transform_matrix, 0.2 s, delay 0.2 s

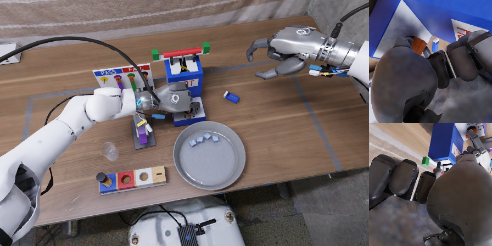R 553 -265 260, 11 60 -80, -94 -19 -27, 35, tips -14 -145 236, -10 -185 235, 4 -143 136, 26 -145 127, 36 -153 115. L 586 -87 63, 49 -31 -82, 3 -93 36, 25, tips -47 153 223, -46 184 224, -16 144 127, 5 147 123, 21 152 116. Camera 171 6 763, 45 -9 -89, -20 -98 0
right matrix: 0.308 -0.945 0.109 0.553 -0.782 -0.186 0.595 -0.265 -0.542 -0.269 -0.796 0.260; gripper: 0.035; thumb: -0.014 -0.145 0.236; index: -0.010 -0.185 0.235; middle: 0.004 -0.143 0.136; ring: 0.026 -0.145 0.127; little: 0.036 -0.153 0.115
left matrix: 0.873 0.030 0.487 0.586 0.202 -0.931 -0.305 -0.087 0.444 0.365 -0.818 0.063; gripper: 0.025; thumb: -0.047 0.153 0.223; index: -0.046 0.184 0.224; middle: -0.016 0.144 0.127; ring: 0.005 0.147 0.123; little: 0.021 0.152 0.116

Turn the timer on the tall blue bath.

right matrix: 0.308 -0.945 0.109 0.553 -0.781 -0.186 0.596 -0.265 -0.543 -0.268 -0.796 0.260; gripper: 0.038; thumb: -0.014 -0.146 0.236; index: -0.009 -0.184 0.235
left matrix: 0.875 0.032 0.483 0.582 0.202 -0.931 -0.305 -0.084 0.440 0.364 -0.821 0.070; gripper: 0.028; index: -0.046 0.185 0.224
